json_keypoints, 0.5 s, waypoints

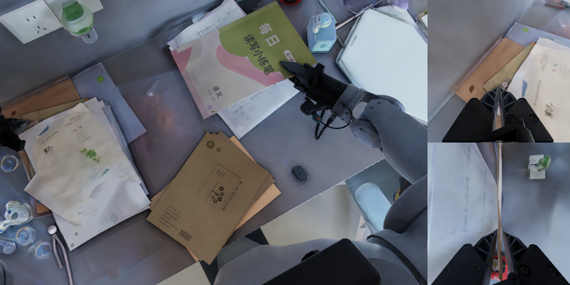R 376 -301 72, 91 40 -15, 13 6 99, 9. L 553 314 23, 31 -44 -84, -83 -56 0, 0. Camera 133 17 837, 20 -11 -97, -47 -88 0
{"right": {"points": [267.8, -348.8, 89.8, 374.5, -301.9, 57.7, 378.4, -300.1, 86.5]}, "left": {"points": [516.6, 366.9, 124.1, 545.0, 308.0, 23.0, 561.5, 319.3, 23.0]}}

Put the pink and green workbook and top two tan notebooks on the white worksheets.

{"right": {"points": [280.1, -343.0, 118.6, 365.7, -305.9, 35.7, 392.7, -293.4, 97.5]}, "left": {"points": [497.2, 362.7, 123.9, 525.4, 304.0, 22.6, 541.8, 315.3, 22.6]}}
